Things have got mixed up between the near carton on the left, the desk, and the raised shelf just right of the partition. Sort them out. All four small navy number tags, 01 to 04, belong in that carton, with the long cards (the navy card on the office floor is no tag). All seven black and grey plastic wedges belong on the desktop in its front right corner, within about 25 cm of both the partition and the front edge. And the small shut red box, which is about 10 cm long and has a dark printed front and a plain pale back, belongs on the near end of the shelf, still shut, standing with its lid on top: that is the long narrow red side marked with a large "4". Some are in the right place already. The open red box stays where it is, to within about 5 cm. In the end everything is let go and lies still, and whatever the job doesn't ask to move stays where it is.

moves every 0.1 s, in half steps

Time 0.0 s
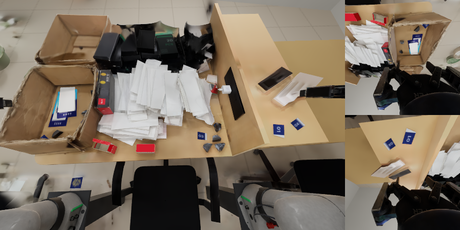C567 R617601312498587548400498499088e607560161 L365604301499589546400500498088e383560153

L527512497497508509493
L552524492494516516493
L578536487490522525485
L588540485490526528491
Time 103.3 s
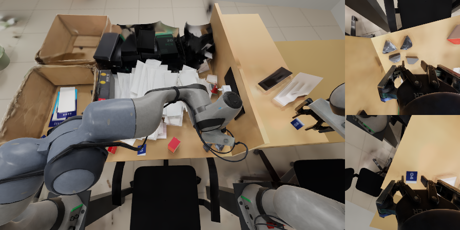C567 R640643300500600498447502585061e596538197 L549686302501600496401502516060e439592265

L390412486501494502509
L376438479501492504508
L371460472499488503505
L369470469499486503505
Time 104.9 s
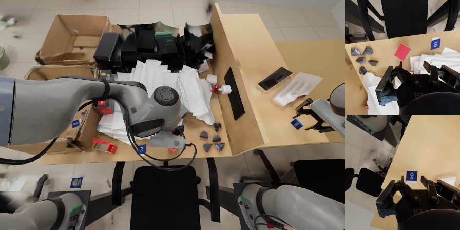C567 R640643300500600498447502585061e595538197 L495672294501600496400501505074e402547252

L374518468504488499500
L377526466506488501500
L380534467507488500500
L385538468507488500500
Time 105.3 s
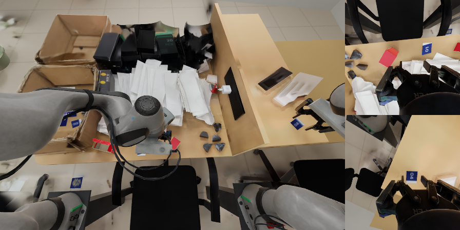C567 R640643300500600498447502585061e595538197 L482678289501600496400501503074e398542246

L390546467507488500500
L394548470507488500500
L401548474507488500500
L418534485507488500500
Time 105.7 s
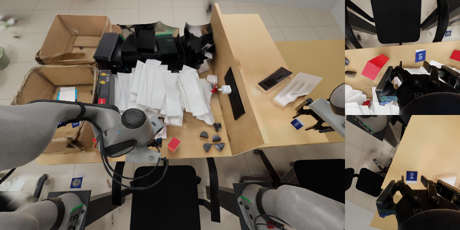C567 R640643300500600498447502585061e595538197 L472686283501600495400501502074e397541243

L430532496508488502500
L441530505510488501500
L449530507510488501500
L458530501507488500500
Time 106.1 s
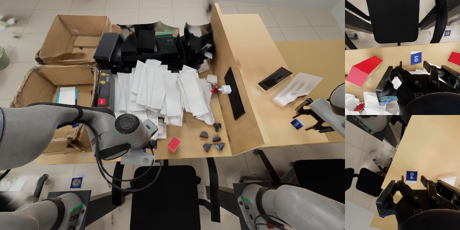C567 R640643300500600498447502585061e595538197 L466690282500600497400500501074e396541244

L466530499506490501500
L472528497504490499500
L475528495503488498500
L475526495503488498500
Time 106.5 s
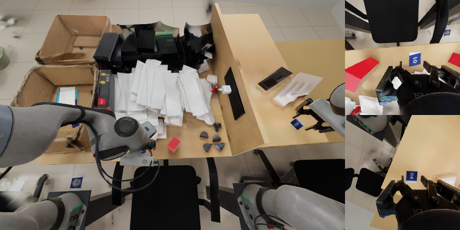C567 R640643300500600498447502585061e595538197 L464694282500600498400500501074e397542246

L473526496502488499500
L473524496502490499500
L477516498503490498500e508498494
L480512499503490498500e507496488
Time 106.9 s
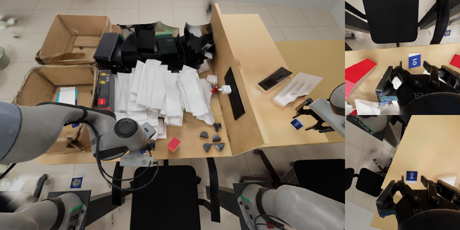C567 R640643300500600498447502585061e595538197 L463696282500600498400500501074e398543248

L480506499504490499500
L480504499504490499500
L480502499503488498500
L479500502503488498500
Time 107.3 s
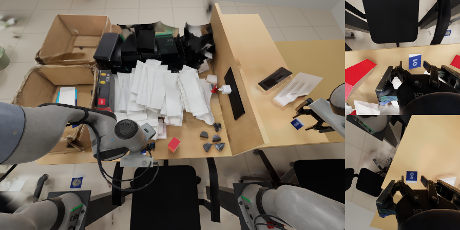C567 R640643300500600498447502585061e595538197 L463697281500600498400500500074e399544248

L479500502502490499500
L483496499503494501500
L490492499
L494490499
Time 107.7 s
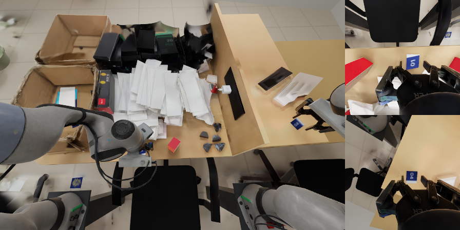C567 R640643300500600498447502585061e595538197 L461698281500600498400500497074e398543248

L497490499
L498492501
L498496501
hold
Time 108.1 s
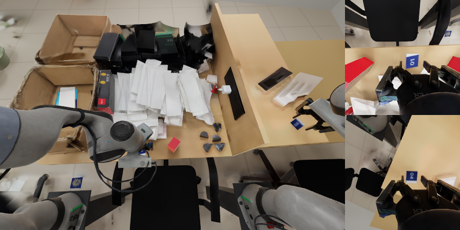C567 R640643300500600498447502585061e595538197 L461697282500600500400500497074e398542246

hold
hold
hold
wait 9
R501506502498500501495 L504502499
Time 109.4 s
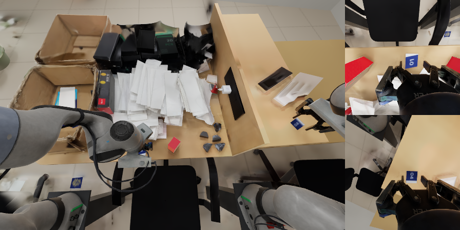C567 R640643300500600498447502585061e595538197 L460697281500600500400500496074e398542246

R502512503498500501495 L504502499
R504518502498500501495 L504502499
R505522504 L504502499
R504524507 L504500499
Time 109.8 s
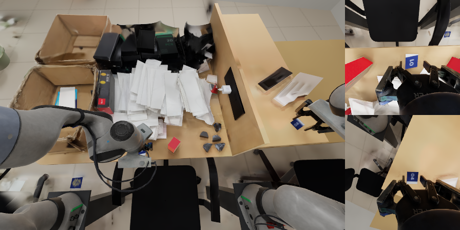C567 R640644299499600497447502585056e595538197 L460697281500600500400500496074e398543246

R506524508 L504500502
R506526513 L504500502
R507526514 L504498502
R507528514 L504500502
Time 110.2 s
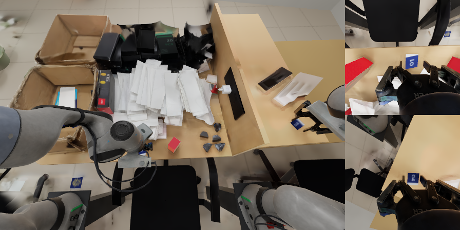C567 R640645299499600497447502585056e595538197 L461697281500600500400500497074e398543246

R507528514
R508530516
R508530516
R508532516
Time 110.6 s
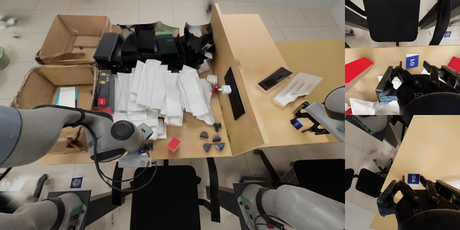C567 R640647299500600497447502585056e595537198 L461697281500600499400500497074e398543246

R508532516
R508532516
R509536513
R508540512
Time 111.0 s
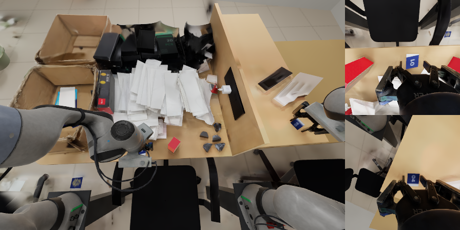C567 R640647299500600498447502585056e596537198 L461697281500600499400500497074e398543246

R508544512
R500500500500500500500
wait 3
R500500500500500500460
R500500500500500500460
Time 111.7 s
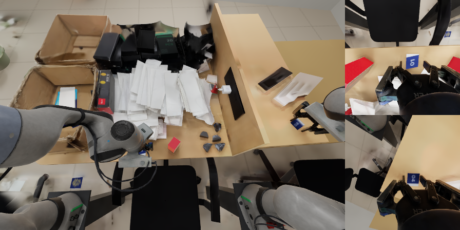C567 R640647299500600498447502585047e596537198 L461697281500600499400500497074e398543246

R500500500500500500460
R497506499498500501461
R497506499500500500460
R497506499500500500460
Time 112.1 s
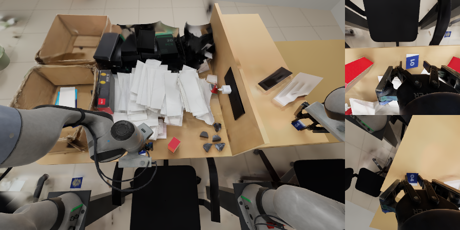C567 R640646299500600498447502585039e595538197 L461697281500600499400500497074e398543246

R497506499
R497506499
R497506499
R497506499
R497460499
R497416499
R498416501
R502424506
R501450509
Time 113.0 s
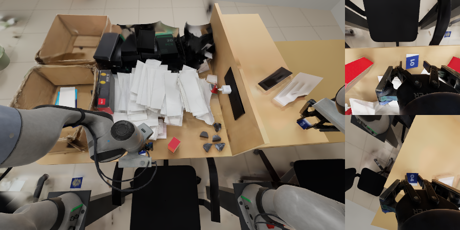C567 R640639298500600497447502585039e594539194 L461697281500600499400500497074e398543246

R500470507
R500478507
R500478507
R500480507
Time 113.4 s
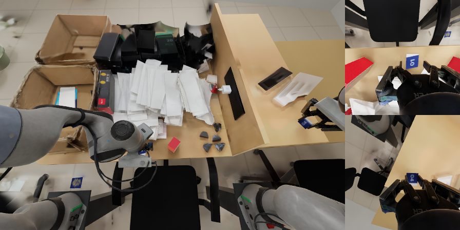C567 R640637298500600498447502585039e594539194 L461697281500600499400500497074e398543246

R500482507
R499490506
R497496502
hold
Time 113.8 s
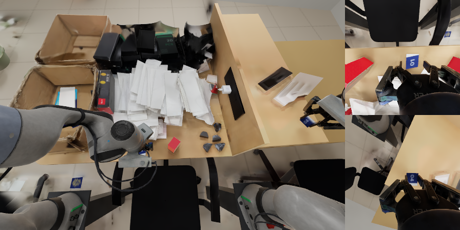C567 R640635299501600498447502585039e594539194 L461697281500600499400500497074e398543246

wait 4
L500504500500500500491
L499510503499500498491
L499516503499498498492
L501522504
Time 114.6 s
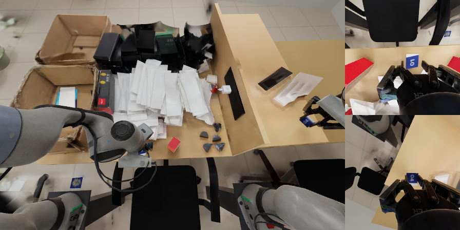C567 R640635299501600498447502585039e594539194 L461697281500600500400500498065e398543247

L501524504
L505524504
L510524501
L512524499
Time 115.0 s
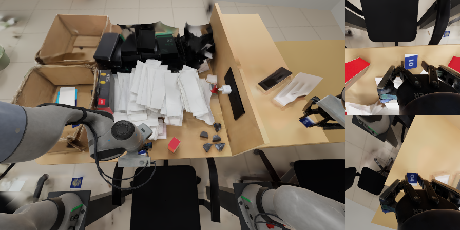C567 R640636299501600498447502585039e594539194 L459700282499600499400499498065e399544249

L513524498
L513524498
L513522501
L513522501
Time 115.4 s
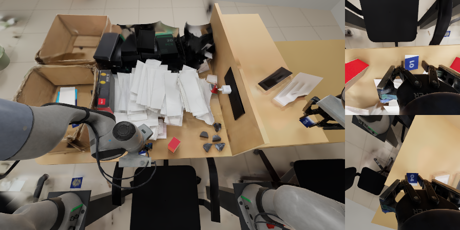C567 R640636299501600498447502585039e594539193 L460701282499600499400499498065e400545250

L513522501
L511526498
L509530496
L508534494497496495500
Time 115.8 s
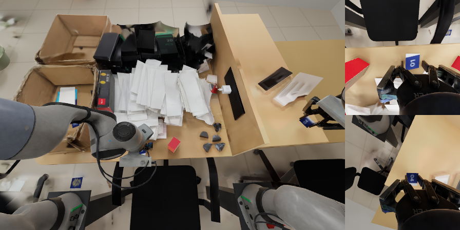C567 R640636299501600498447502585039e594539193 L460702283499600501400499498065e400545251

L500500500500500500500
L500500500
hold
hold
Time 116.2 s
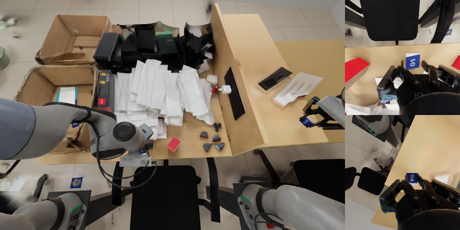C567 R640636299501600498447502585039e594539193 L460701283499600501400499498065e400545251

L500500500500500500460
L501500497500500500460
L499500498500500500460
L491504494498498501460
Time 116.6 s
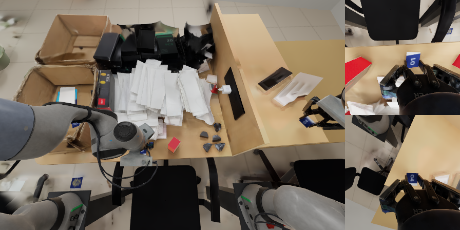C567 R640636299500600498447502585039e594539193 L462701284500600502400500499046e400545250

L491504494498498501460
L491504494498498501460
L491504494498498501460
L491504494
L491504494
L491504494
L491504494
L491458494
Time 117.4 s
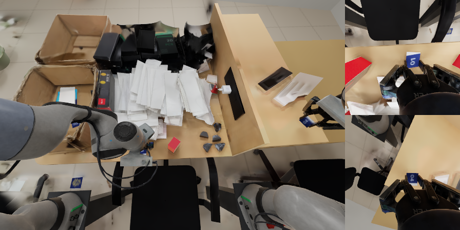C567 R640636299500600498447502585039e594539193 L462700283500600502400500498046e400545249

L491414494
L491416497
L483432504
L475462502506500501490
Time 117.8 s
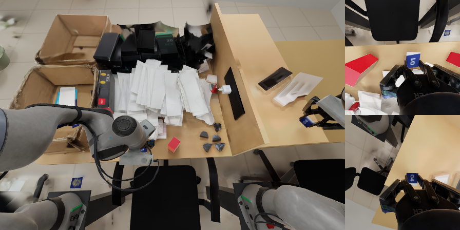C567 R640636299500600498447502585039e594539193 L463691284499600501400499498046e397541243

L477486494
L480496492
L485498496
L494494499
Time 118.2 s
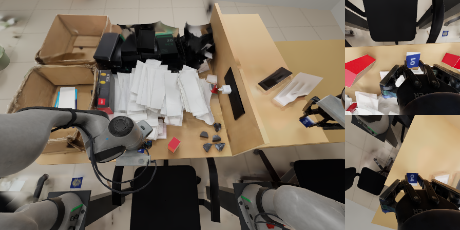C567 R640636299500600498447502585039e594539193 L460691283498600500400498498046e397540240

L502492503
L507494503
L506496501
hold
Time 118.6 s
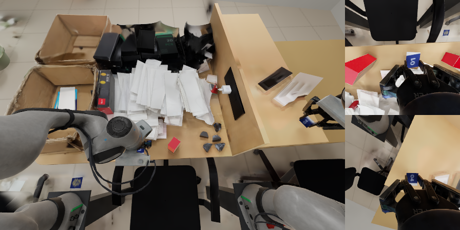C567 R640636299500600498447502585039e594539193 L460690283500600501400500498046e396539238

hold
hold
hold
R476486492500496500490 L487480502
R451472487500492500490 L473460503500498500490
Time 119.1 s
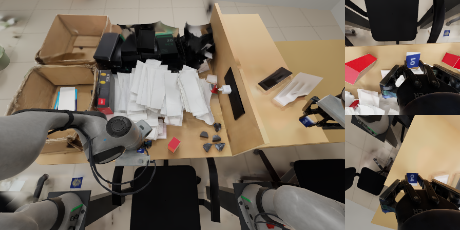C567 R639635299500600498446501584039e594539193 L461689283501600500400501497046e396539237

R451472484500492500490 L470460505
R439462476500490500490 L456450510503500505490
R430458470499490498490 L450444511504498507490
R423454467499488498490 L448440513502498506490
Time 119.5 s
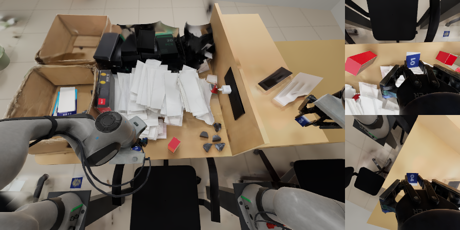C567 R630631298499600499442500581039e593542187 L456683284502600500400502496046e395536227

R415452465499488498490 L446436516502498506490
R414454464499488498490 L443434519502500506490
R416456464498488497490 L442434521
R416460464499488496490 L442436524
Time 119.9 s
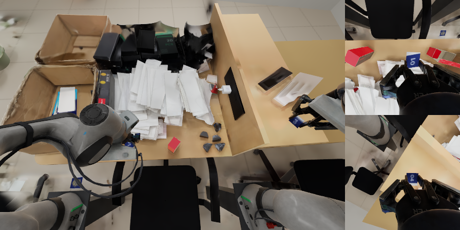C567 R617624295498600499436499577039e593547178 L449674288501600501400501495046e393535214

R415462465499488496490 L443436526499498503490
R416464467498488497490 L446440524
R413468466498486497490 L448442523
R413472466498486497490 L448444523
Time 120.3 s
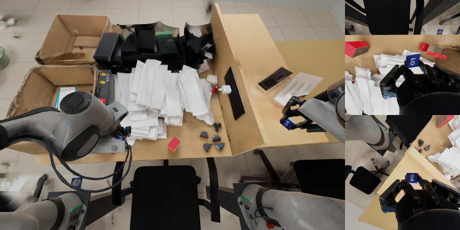C567 R604620291498600500431499572039e594551172 L440666293500600503400500494046e391535206

R414472468498488497490 L451444523497498502490
R412476469499488496490 L447446525
R410480469499486496490 L446446531
R412484469499486496490 L446446534496498501490
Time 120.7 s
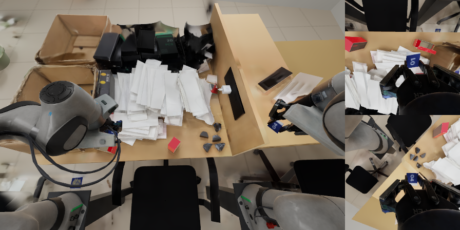C567 R590618288498600500426498567039e596554168 L432659296500600503400500493046e389535201

R412492469497486495490 L444448539
R412498469497488495490 L441448541
R414504468497488495490 L441452541
R415510470497488495490 L436454545494498502490
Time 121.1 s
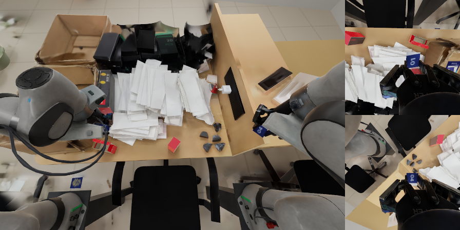C567 R576619284498600500421499561039e598555166 L425654302502600503400502491046e388535199

R415516470498486497490 L433456547495498503490
R417518473499488496490 L430460546495500503490
R417526476499488496490 L427462549494500506490
R416532481501488497490 L424466548494500506490
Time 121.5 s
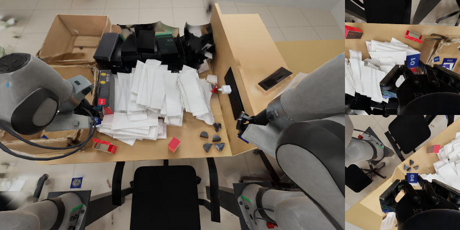C567 R563622279499600500417499556039e600556165 L416649307504600503401504490046e388535199

R417538483501488497490 L424468548494500506490
R418546485498486497490 L422474552494500506490
R416550486498486497490 L420480553493500507490
R415552487495486496490 L421486555492500506490
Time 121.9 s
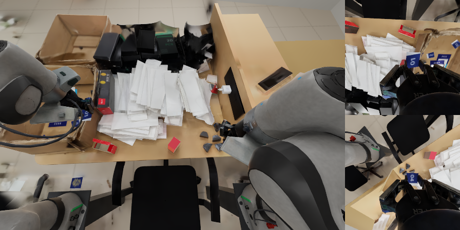C567 R551627276499600502413498550039e601556166 L407644313504600505401504488046e387535200

R411554489493486497490 L420494557492500506490
R409556489493486497490 L420502560491500504490
R409554489492488498490 L420506560489500505490
R407552487492486498490 L419514563489498505490
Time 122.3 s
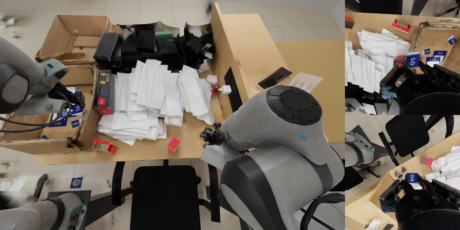C567 R540634274500600503410498544039e600552170 L397643319504600505401505487046e386534205

R404552485492486498490 L419518566489498505490
R404550485492486498490 L420522565489500505490
R401552481493486500490 L422530566490500507490
R399554481491486501490 L421538569492500506490
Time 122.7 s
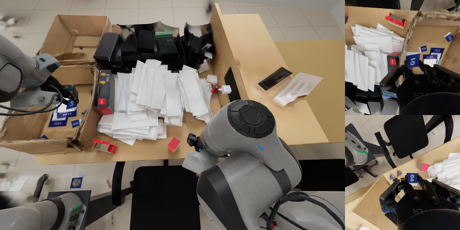C567 R528641272500600503408499539039e598548176 L388644325505600504401505486046e384534212

R402554479491486501490 L424542570492498506490
R401554477490486499490 L425550571492498506490
R401556477490486499490 L426556570493500507490
R402554479490486499490 L431560570493500507490
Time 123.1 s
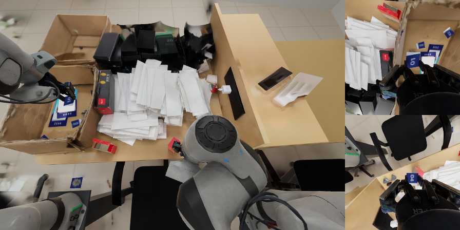C567 R516649268500600504406499533039e594544183 L381649332505600503401506484046e382534222

R402556483490486499490 L435568569493500507490
R405556486490486499490 L437572568493500507490
R407556490490486499490 L439574567493500507490
R405558498490484499490 L442580565493500507490
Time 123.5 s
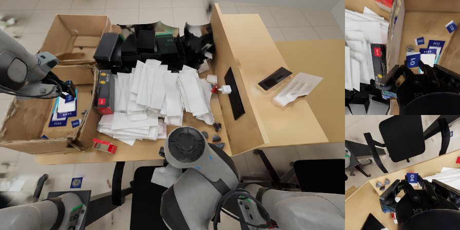C567 R505658266500600504404499528039e587540194 L376656339505600503402505483046e379536232

R403558502491484501490 L445584562493500507490
R410554505489486502490 L449586560493500507490
R419532501487490506490 L455568549493500507490
R421518507485492510490 L460572548493500507490
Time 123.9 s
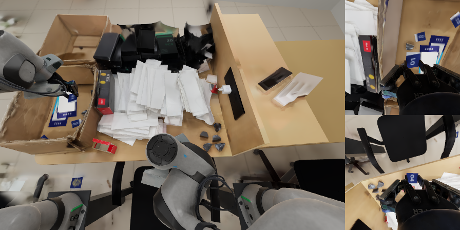C567 R498668266504600505403503523039e580538210 L373664345505600502402505482045e377538241

R429504513488492510490 L465556538494502509490
R426514525494490506490e430528499 L464566540494500509490
R422524527496486505490 L461574543494500509490
R419542541502486503490 L460588545494498509490
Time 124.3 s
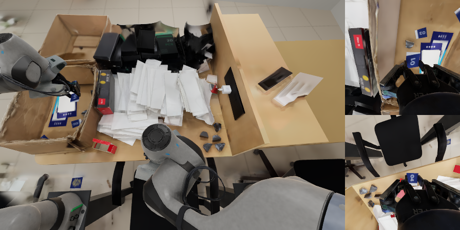C567 R489672267499600496402499522039e572541216 L371670349505600502402505482045e375541248

R422556556506486498490 L462598547494498509490
R423564561508486497490 L463602546494496509490
R424570562508486497490 L468604543494496509490
R425572557504488499490 L469602537494496509490
